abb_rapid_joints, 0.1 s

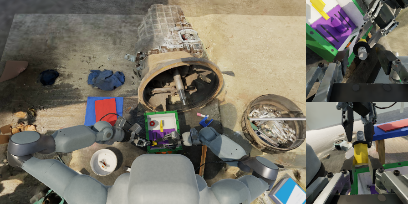R joints -37 48 -40 76 45 23 -57, 301 23 242, -12 98 -17, 98 9 -16, 24. L joints -13 -30 92 -108 -96 20 16, 302 52 266, -3 -74 -67, -57 -54 62, 49. Camera 7 17 1583, 38 1 -93, 2 -100 -1
T_ROB_R: MoveAbsJ [-37.0,47.8,-40.0,75.5,45.0,23.2,-56.5], vmax, fine, tool0;
T_ROB_R: g_MoveTo 23.9;
T_ROB_L: MoveAbsJ [-12.8,-29.6,91.6,-107.9,-96.4,20.2,15.8], vmax, fine, tool0;
T_ROB_L: g_MoveTo 49.4;

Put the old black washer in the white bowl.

T_ROB_R: g_MoveTo 0.0;
T_ROB_L: MoveAbsJ [-12.7,-29.6,91.6,-107.8,-96.5,20.2,15.7], vmax, fine, tool0;
T_ROB_L: g_MoveTo 47.0;
